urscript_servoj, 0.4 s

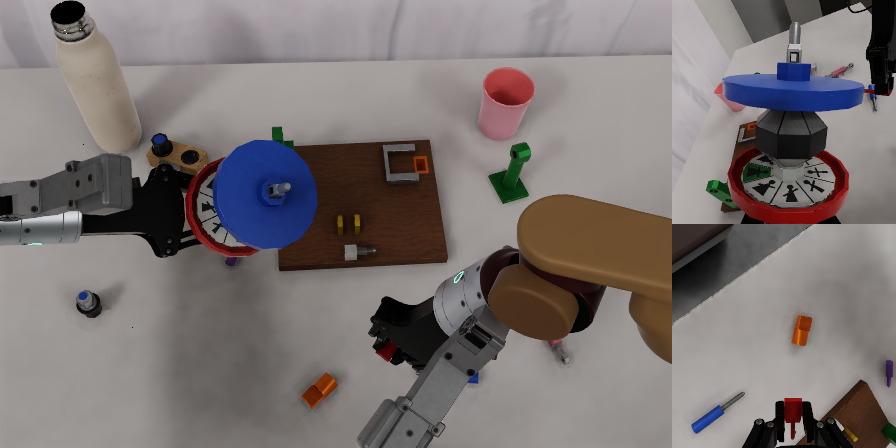R joints 88 36 -102 -100 -1 4 53, 429 -28 92, 17 34 -92, 54 75 38, 15. L joints -69 46 82 -53 -47 -28 -60, 566 136 148, 23 -87 -43, -91 -3 -42, 20. Camera 172 42 774, 51 -3 -86, -6 -100 0
servoj([1.5405, 0.6356, -1.7737, -1.7398, -0.0106, 0.0655, 0.9231]) # right
rq_move(200) # right
servoj([-1.2033, 0.7949, 1.4296, -0.9308, -0.8178, -0.4903, -1.0542]) # left
rq_move(184) # left

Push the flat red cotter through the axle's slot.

servoj([1.4976, 0.7304, -1.6841, -1.7895, 0.1439, 0.2222, 0.8476]) # right
rq_move(255) # right
servoj([-1.1081, 0.9640, 1.4516, -1.2260, -0.6034, -0.6099, -0.5880]) # left
rq_move(255) # left
